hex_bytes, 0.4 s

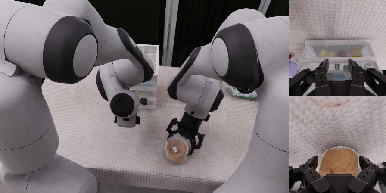R 143 889 483, -33 82 -47, 81 -1 -58, 85. L -49 811 660, 3 75 67, -100 -1 5, 41. Camera 911, 1 77 64, 100 -1 0

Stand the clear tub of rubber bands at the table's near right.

8008008008008008000027AA8038E3800800800833
